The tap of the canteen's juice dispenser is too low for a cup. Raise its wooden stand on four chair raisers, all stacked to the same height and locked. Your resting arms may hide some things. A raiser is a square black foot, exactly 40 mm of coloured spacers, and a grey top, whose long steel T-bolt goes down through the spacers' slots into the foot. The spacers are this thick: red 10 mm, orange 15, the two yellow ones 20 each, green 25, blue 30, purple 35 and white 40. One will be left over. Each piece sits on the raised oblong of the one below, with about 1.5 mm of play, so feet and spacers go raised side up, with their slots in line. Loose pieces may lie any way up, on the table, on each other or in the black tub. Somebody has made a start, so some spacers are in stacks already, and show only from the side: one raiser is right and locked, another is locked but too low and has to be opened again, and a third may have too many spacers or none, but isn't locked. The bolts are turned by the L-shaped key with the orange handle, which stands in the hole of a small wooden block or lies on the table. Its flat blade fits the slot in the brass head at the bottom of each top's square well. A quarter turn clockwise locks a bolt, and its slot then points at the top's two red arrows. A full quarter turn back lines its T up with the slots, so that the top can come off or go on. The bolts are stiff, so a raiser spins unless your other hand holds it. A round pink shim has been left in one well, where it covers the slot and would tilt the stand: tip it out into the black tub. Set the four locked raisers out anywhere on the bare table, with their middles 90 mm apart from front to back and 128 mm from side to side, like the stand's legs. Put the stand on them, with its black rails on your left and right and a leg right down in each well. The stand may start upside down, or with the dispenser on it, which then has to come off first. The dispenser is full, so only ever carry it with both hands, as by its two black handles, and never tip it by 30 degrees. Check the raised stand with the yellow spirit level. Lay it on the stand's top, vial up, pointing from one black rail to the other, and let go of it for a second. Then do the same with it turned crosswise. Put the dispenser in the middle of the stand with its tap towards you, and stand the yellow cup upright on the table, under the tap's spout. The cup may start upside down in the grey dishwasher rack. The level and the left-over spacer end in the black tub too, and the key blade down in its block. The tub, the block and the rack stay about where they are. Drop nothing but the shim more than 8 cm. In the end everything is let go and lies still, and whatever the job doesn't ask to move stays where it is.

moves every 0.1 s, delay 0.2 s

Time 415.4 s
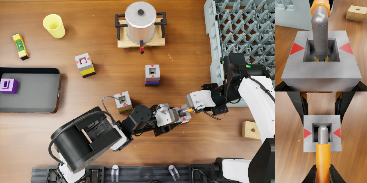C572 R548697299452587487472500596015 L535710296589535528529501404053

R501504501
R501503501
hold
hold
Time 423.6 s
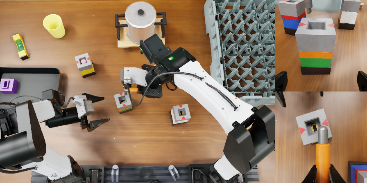C572 R497690313456589492492504600015 L469707301592527527529496404082

R494494492504480506490 L497494506505498498500
R495495493504484505490 L497494506505498498500
R495495493503486505490 L498495504503499498500
R495495493502487504490 L499497501
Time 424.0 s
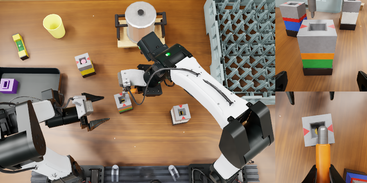C572 R497689312455589489481502598015 L469707302592525528529499404082

R495495493502487504490 L499498502
R496496495503489504490
R497498496503490503490
R499499497502492502490
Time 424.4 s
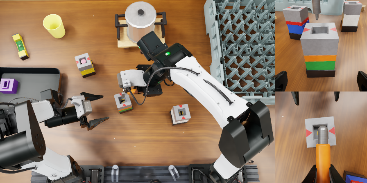C572 R496688311454588487476502597015 L469706302593524529530501405082

R499500498502494501490
R499500500502497500490
hold
hold
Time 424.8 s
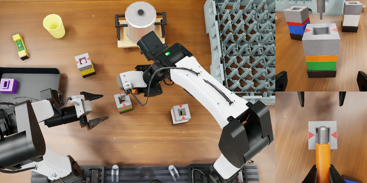C572 R495688311453587486470499595015 L468706302593524529530501405082

hold
L515506493497502500500
L530512487494503500500
L538513486487502498500
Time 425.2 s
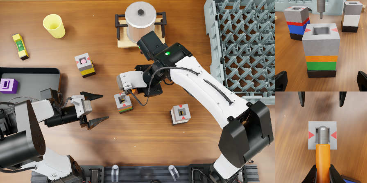C572 R495688311453587486469499595015 L468706304592524530530506405082

L536512491479499496500
L526510500478496496500
L519510503478495497500
L512508502481494498500
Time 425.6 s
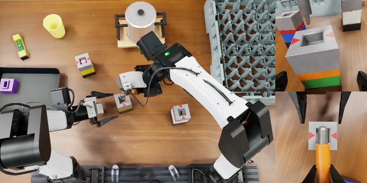C572 R495688311453587486469499595015 L480708306593522528526513404082

L509504504488495499500
L506504499490496499500
L504506495490497500500
L503507493492498500500
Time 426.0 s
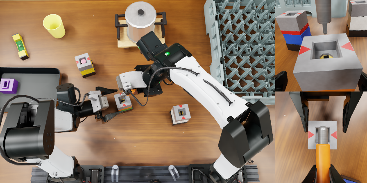C572 R495688311453587486469499595015 L482708309593522530529506405082

L504506493494499501500
L504506492495499501500
L504506492496499501500
L502504495497499501500
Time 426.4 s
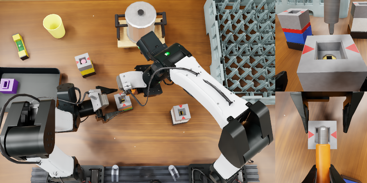C572 R495688311453587486470499595015 L482709308593523530530502405082

L501502498
hold
hold
hold
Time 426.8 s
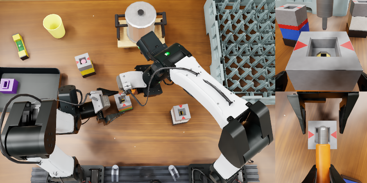C572 R495688311453587486470499595015 L482710307592524530531500405082

hold
hold
L500499500501501500460
L500499500501501500460
L500498501502501500480
